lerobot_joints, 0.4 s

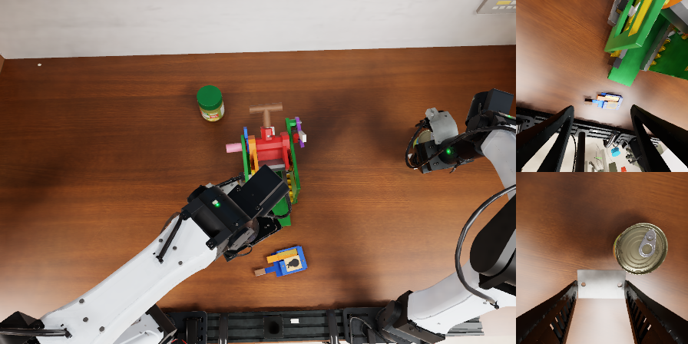R joints -23 109 76 -46 -9 -35, 370 -383 67, 25 6 -97, 20 -98 -1, 61. L joints -47 81 64 -62 0 -75, 189 46 140, 11 -15 -98, 46 -87 18, 73. Camera 67 31 785, 36 0 -93, -2 -100 -1
{"right_j1.pos": -23.4, "right_j2.pos": 108.7, "right_j3.pos": 76.1, "right_j4.pos": -46.1, "right_j5.pos": -8.7, "right_j6.pos": -34.8, "right_grip.pos": 63, "left_j1.pos": -47.1, "left_j2.pos": 81.2, "left_j3.pos": 64.2, "left_j4.pos": -62.5, "left_j5.pos": 0.5, "left_j6.pos": -75.0, "left_grip.pos": 75}

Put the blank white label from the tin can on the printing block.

{"right_j1.pos": -17.7, "right_j2.pos": 96.2, "right_j3.pos": 64.0, "right_j4.pos": -43.4, "right_j5.pos": -7.6, "right_j6.pos": -28.7, "right_grip.pos": 58, "left_j1.pos": -39.2, "left_j2.pos": 78.8, "left_j3.pos": 56.9, "left_j4.pos": -60.9, "left_j5.pos": 0.6, "left_j6.pos": -74.9, "left_grip.pos": 75}
